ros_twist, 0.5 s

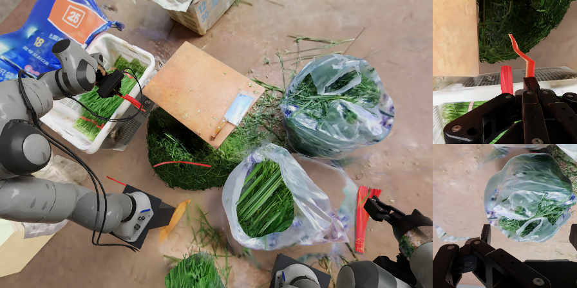R 344 -446 788, 48 -1 -88, 0 100 -1, 88. L 461 634 557, 0 0 -100, -96 27 0, 1. Camera 213 -133 1444, 19 25 -95, 37 -91 -17

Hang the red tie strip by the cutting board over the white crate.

right_twist: {linear: {x: 0.000, y: 0.000, z: 0.000}, angular: {x: 0.00, y: 0.00, z: 0.00}}
right_gripper: {position: 0.088}
left_twist: {linear: {x: -0.022, y: 0.104, z: -0.087}, angular: {x: 0.00, y: 0.01, z: 0.12}}
left_gripper: {position: 0.000}
